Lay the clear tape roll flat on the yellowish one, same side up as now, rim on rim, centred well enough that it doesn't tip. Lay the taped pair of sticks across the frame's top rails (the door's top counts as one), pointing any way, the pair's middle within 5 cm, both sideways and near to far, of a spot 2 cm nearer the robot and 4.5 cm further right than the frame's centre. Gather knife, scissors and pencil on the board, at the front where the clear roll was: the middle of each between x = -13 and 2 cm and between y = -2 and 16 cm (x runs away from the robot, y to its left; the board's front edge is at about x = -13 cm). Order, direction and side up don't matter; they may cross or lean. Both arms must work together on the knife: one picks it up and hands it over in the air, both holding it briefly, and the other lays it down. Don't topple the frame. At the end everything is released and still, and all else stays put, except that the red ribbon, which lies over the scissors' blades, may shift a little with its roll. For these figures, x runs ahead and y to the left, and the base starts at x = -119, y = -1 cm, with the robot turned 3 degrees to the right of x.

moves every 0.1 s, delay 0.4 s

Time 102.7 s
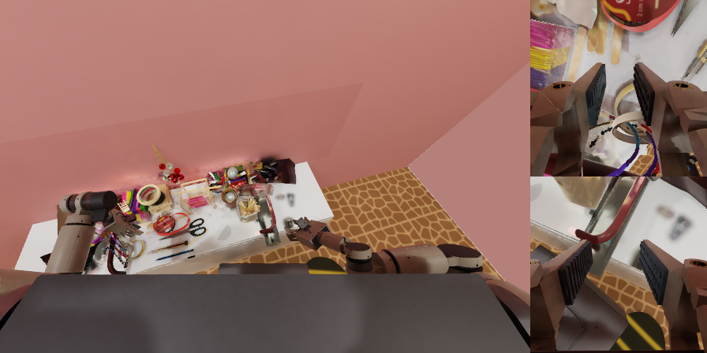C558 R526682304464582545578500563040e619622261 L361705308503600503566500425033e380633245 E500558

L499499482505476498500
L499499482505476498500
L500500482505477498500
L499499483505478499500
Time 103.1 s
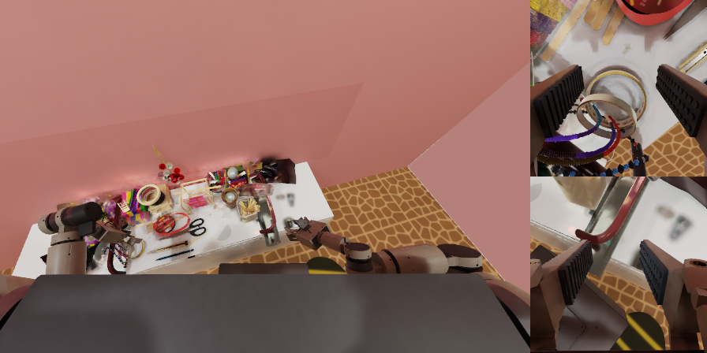C558 R526682304464582545578500563040e619622261 L360704301506599513589500455059e389635236 E500558

L500500486504483499500
L501500489503487500500
L500500492502490500500
L500500494501493500500
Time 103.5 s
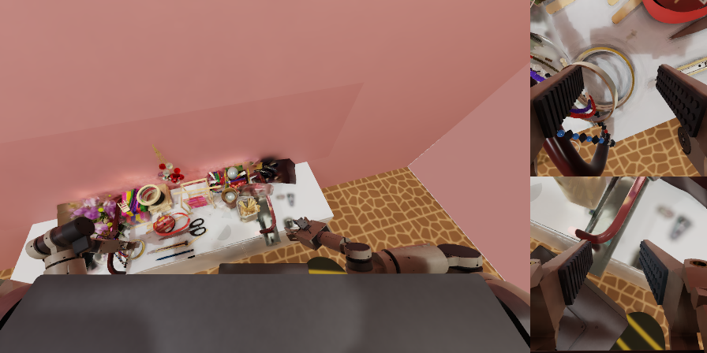C558 R526682304464582545578500563040e619622261 L359703294502597523600500490059e400634229 E500558

L500500496500496500500
hold
hold
hold
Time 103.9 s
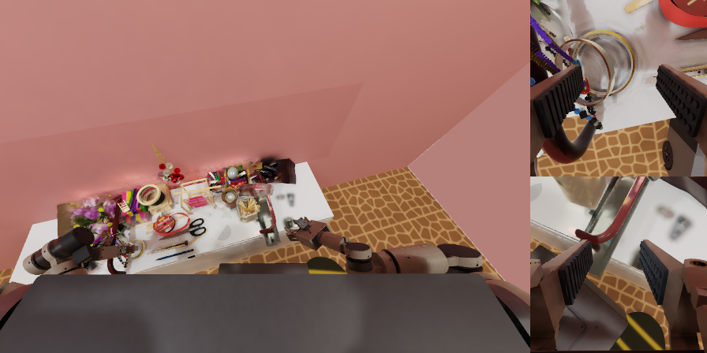C558 R526682304464582545578500563040e619622261 L359703289498596527600500509059e408633226 E500558

L499502500501501500460
L499504500502502500460
L498505498502502501470
L497506498502501501489
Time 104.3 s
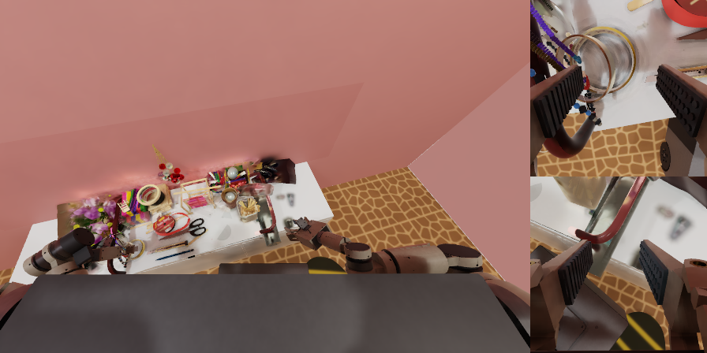C558 R526682304464582545578500563040e619622261 L359703289497596527599500511059e410633225 E500558

L498507498502502500500
L498506498503502500500
L498506498502501500500
L498507498501502500500
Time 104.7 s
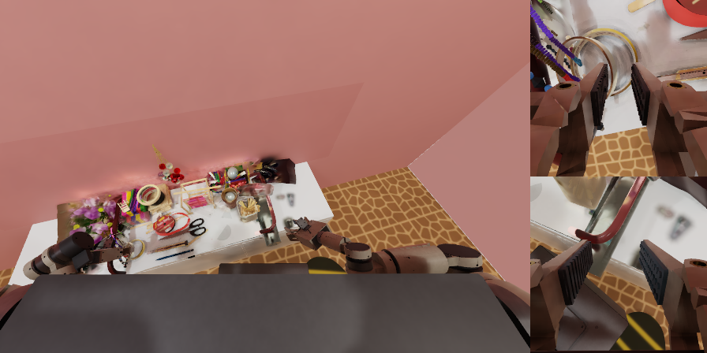C558 R526682304464582545578500563040e619622261 L358705289497595530600500509019e409633223 E500558

L499509499
L500511498
L500510499
L500508499
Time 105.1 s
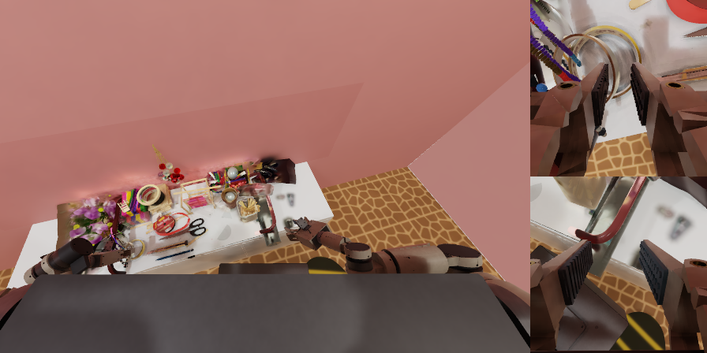C558 R526682304464582545578500563040e619622261 L357707289498594534600500506018e408632220 E500558

L500504499500500500481e496500495
L500500500
L500500500500500500510
L499504501501500500516
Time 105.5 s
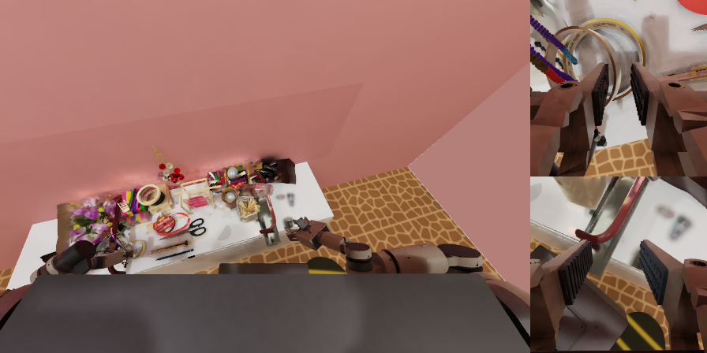C558 R526682304464582545578500563040e619622261 L357711288498594534600500505018e407632219 E500558

L500501500500500500512
hold
hold
hold
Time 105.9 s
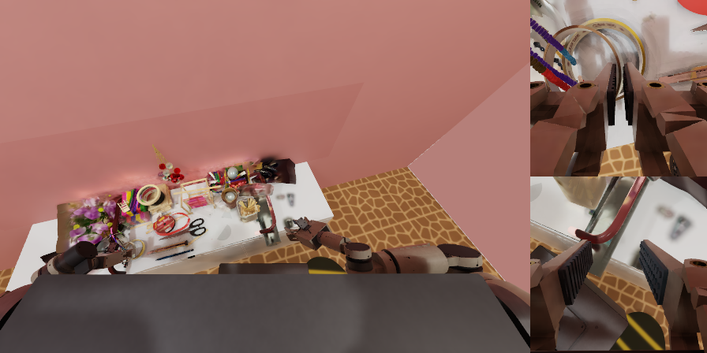C558 R526682304464582545578500563040e619622261 L357712289498594535600500505011e406632218 E500558

L500500500500500500482
L500500500500500500482
L500500499500500500492
hold
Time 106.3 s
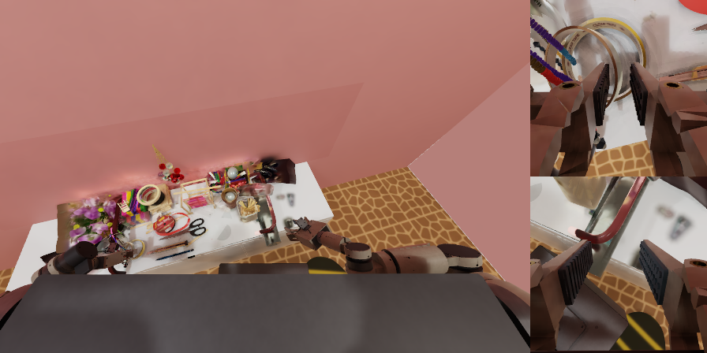C558 R526682304464582545578500563040e619622261 L357712289498594535600500505017e406632218 E500558

hold
hold
L503499501499500500497
L507498502498501500497
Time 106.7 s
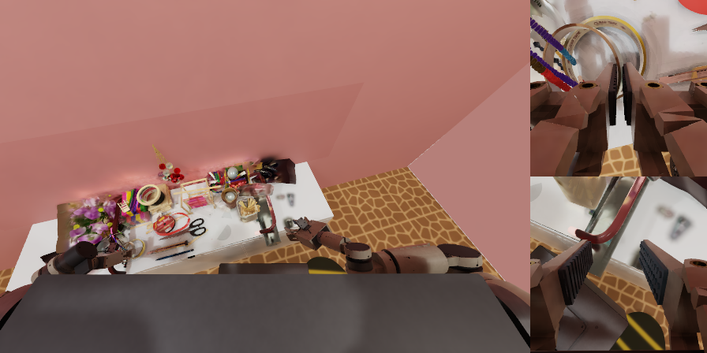C558 R526682304464582545578500563040e619622261 L357712289498594535600500505004e406632218 E500558

L507498504496502500497
L506499505493503499497
L506500505492504499497
L505499506492504500497
L505499506493503500497
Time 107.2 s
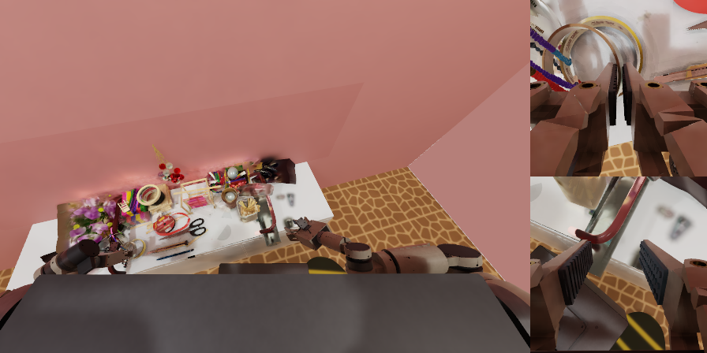C558 R526682304464582545578500563040e619622261 L359711289498595532600500504004e407633220 E500558

L505500506493503500497e490502513
L504500504494503500497e490502510
L502499503496502500498
L501499502
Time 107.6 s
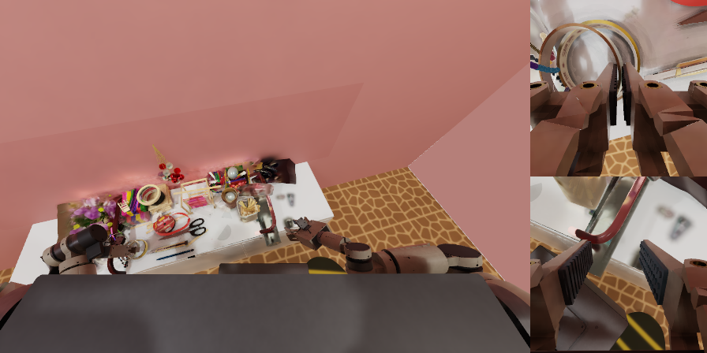C558 R526682304464582545578500563040e619622261 L362711291500598520600500498003e405634227 E500558

hold
hold
hold
L501501500500500503498
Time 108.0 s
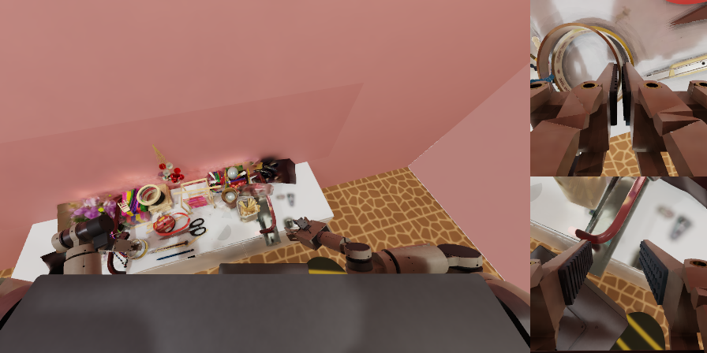C558 R526682304464582545578500563040e619622261 L363711292501599512600500495003e402634231 E500558

L501501500501500505498
L502501499502500506498
L502502499502500508498
L504502499501500507498
L504502499501500507498e505499484
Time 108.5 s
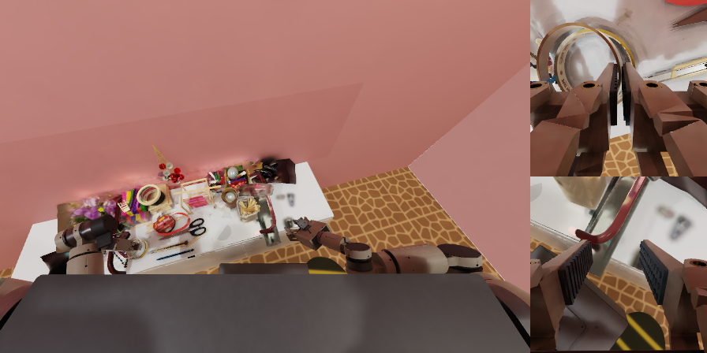C558 R526682304464582545578500563040e619622261 L363711292498599512600503495003e404634231 E500558

L504501499502500507498e501499481
L504501497501501506498
L506502497
L508501498
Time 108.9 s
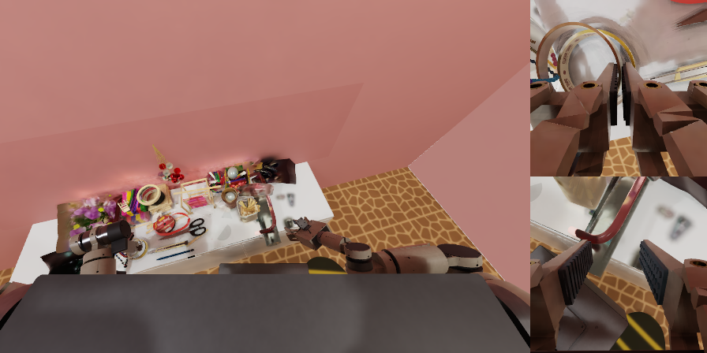C558 R526682304464582545578500563040e619622261 L364711292486598515599515496003e411633227 E500558

L504500499e492502492
Le489502493
hold
hold
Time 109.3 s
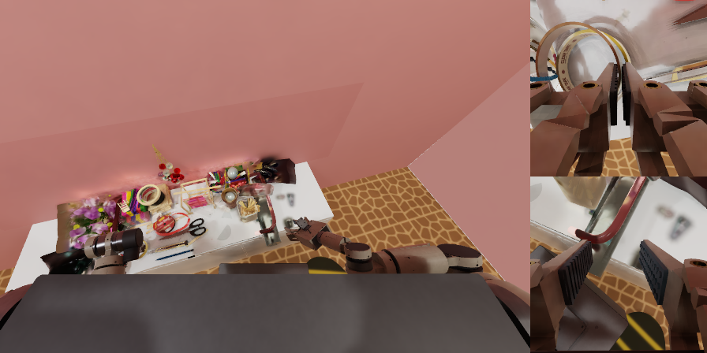C558 R526682304464582545578500563040e619622261 L366712292479596517597522495003e412632221 E500558

hold
hold
hold
hold
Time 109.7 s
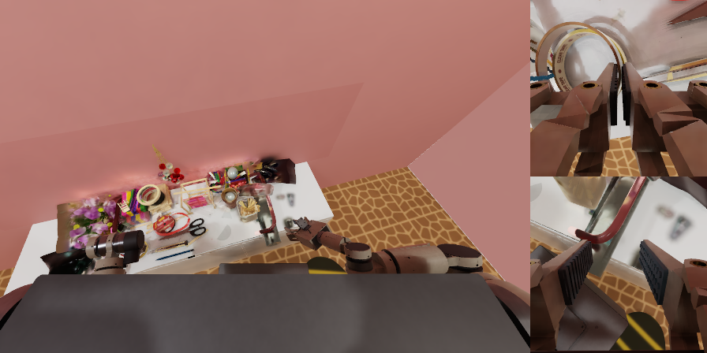C558 R526682304464582545578500563040e619622261 L366712291480596517598522495003e411633220 E500558

hold
L500502499
L500504499
L500505500
L500505500e485503492
L500503499500500500518e485502492
L499500499500500500518
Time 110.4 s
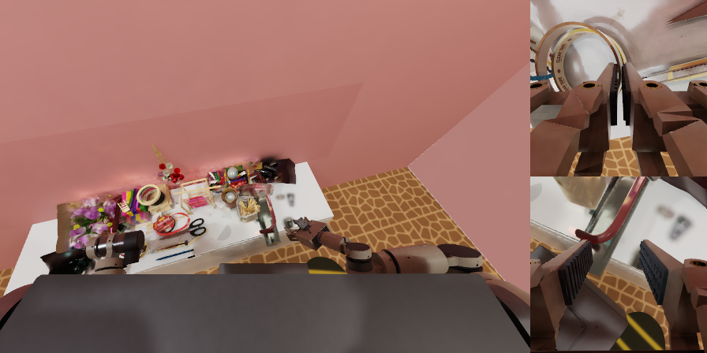C558 R526682304464582545578500563040e619622261 L366712291480596517598522495003e410633219 E500558

L500500500500500500513
hold
hold
hold
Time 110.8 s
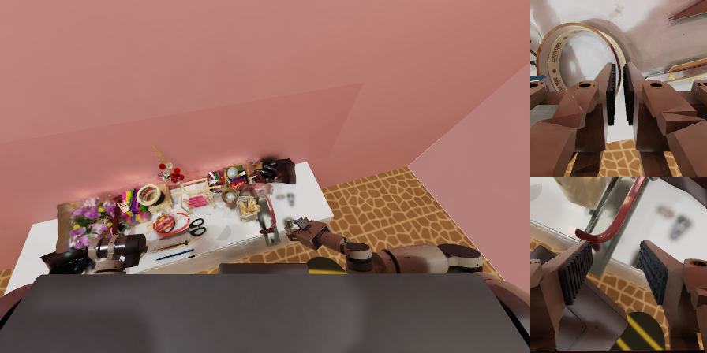C558 R526682304464582545578500563040e619622261 L366714291480596517598521495012e407633218 E500558

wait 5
L501493500
L502486500
L510479502499506499540
L518472503498512498540e488502497
L524480505498518497540e481504497
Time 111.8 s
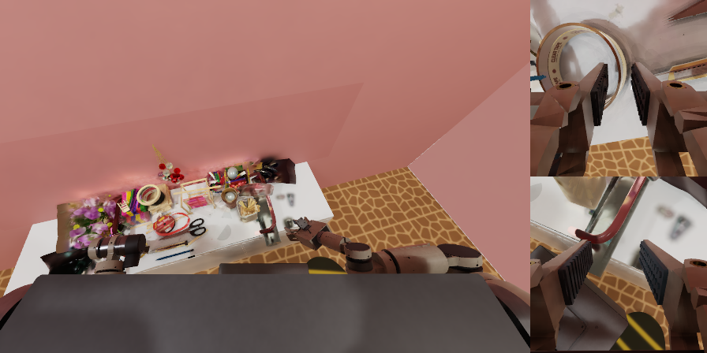C558 R526682304464582545578500563040e619622261 L366713291480596517598522495019e406633218 E500558

L527489507497523496525
L529491506495524497512
L528490507495524498500
L529490507496523498500
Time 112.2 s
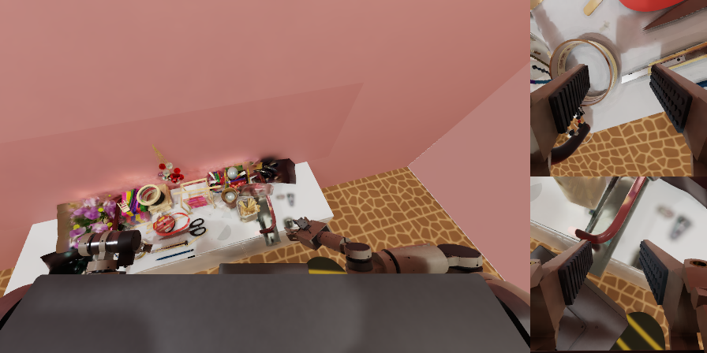C558 R526682304464582545578500563040e619622261 L373704292484597517596519482056e404634218 E500558

L529491507496523498500
L529491507495524498500
L528491507495524499500
L527491507495523500500
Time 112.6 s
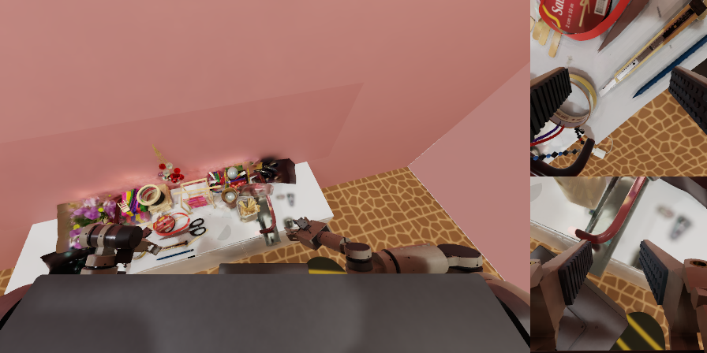C558 R526682304464582545578500563040e619622261 L386700294494599513584512446074e399635222 E500558

L526491507495521500500
L521493506497516500500e508499519
L516494505498513501500e509499514
L512496503498510501500
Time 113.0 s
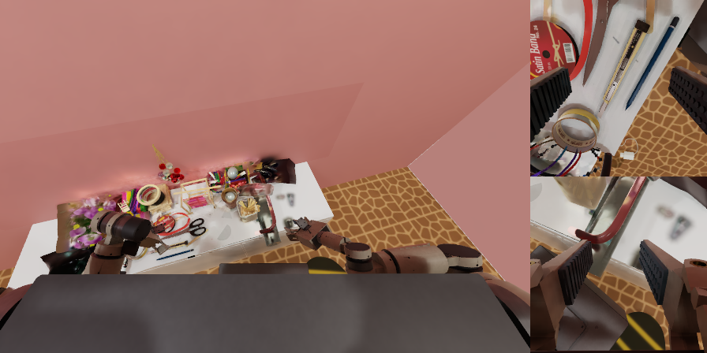C558 R526682304464582545578500563040e619622261 L399696296500600506558505419074e397636230 E500558

L509497503498507500500
L505499502499504500500
L501500501
hold
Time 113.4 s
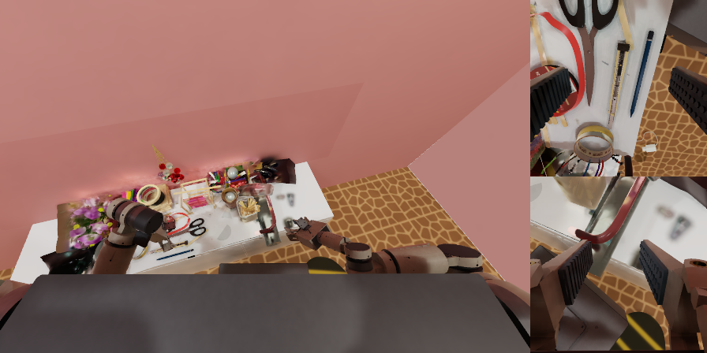C558 R526682304464582545578500563040e619622261 L407693298500600501537501407074e399636238 E500558

hold
hold
hold
hold
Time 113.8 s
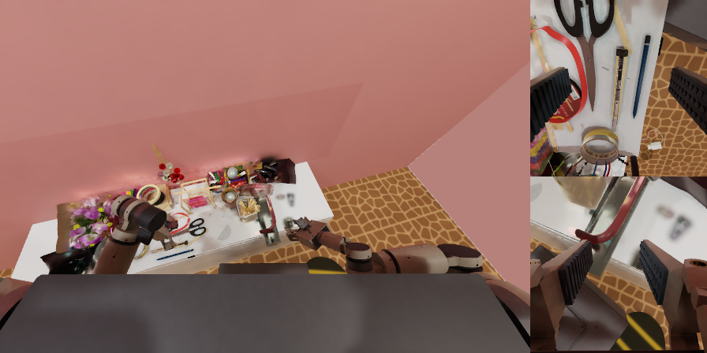C558 R526682304464582545578500563040e619622261 L409692299500600500533500406074e399636240 E500558

hold
hold
hold
hold
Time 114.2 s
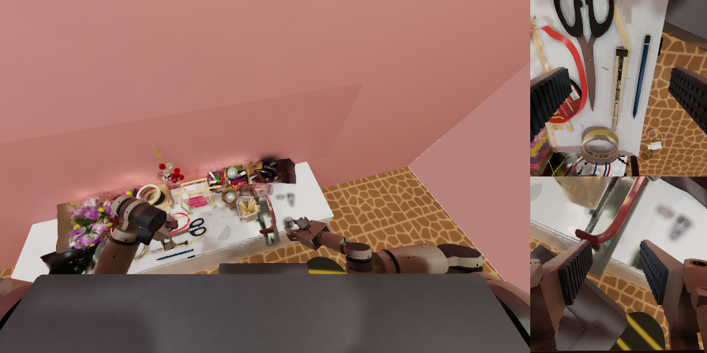C558 R526682304464582545578500563040e619622261 L409692298500600500533500406074e399636240 E500558

hold
hold
hold
hold
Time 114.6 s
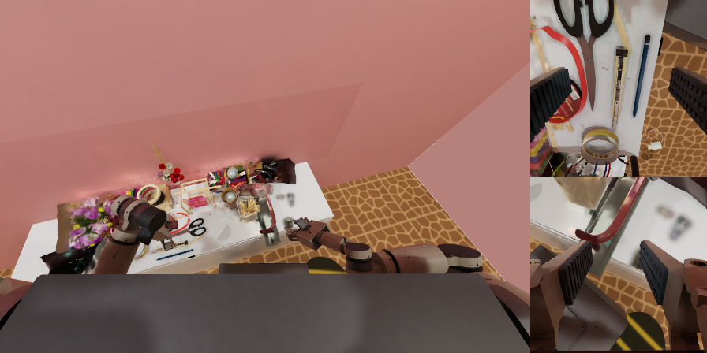C558 R526682304464582545578500563040e619622261 L409692298500600500533500406074e399636240 E500558

done
